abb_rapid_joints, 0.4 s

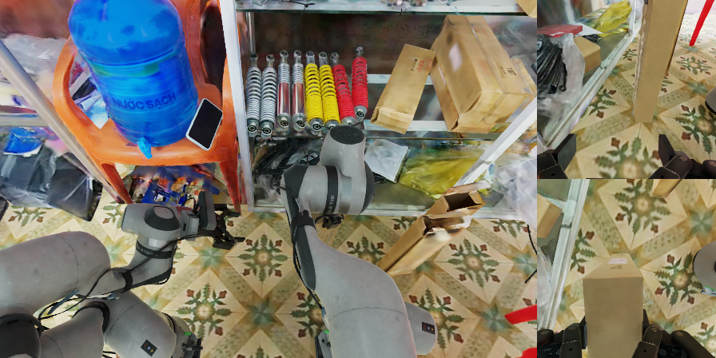R joints -15 -53 26 -153 21 100 72, 284 -200 342, -2 0 -100, -97 -23 2, 53. L joints -35 -35 18 -174 -81 141 126, 300 46 244, 16 -83 -53, -98 -21 4, 89. Camera -119 -43 1143, 56 0 -83, -1 -100 -1
T_ROB_R: MoveAbsJ [-15.3,-52.9,25.8,-152.6,20.9,100.4,72.5], vmax, fine, tool0;
T_ROB_R: g_MoveTo 53.2;
T_ROB_L: MoveAbsJ [-35.1,-35.2,18.4,-173.8,-81.0,141.3,125.6], vmax, fine, tool0;
T_ROB_L: g_MoveTo 89.2;

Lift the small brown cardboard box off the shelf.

T_ROB_R: MoveAbsJ [-15.6,-49.1,32.6,-144.4,24.4,99.1,81.2], vmax, fine, tool0;
T_ROB_R: g_MoveTo 13.0;
T_ROB_L: MoveAbsJ [-37.7,-24.7,23.6,-171.4,-89.2,137.0,140.7], vmax, fine, tool0;
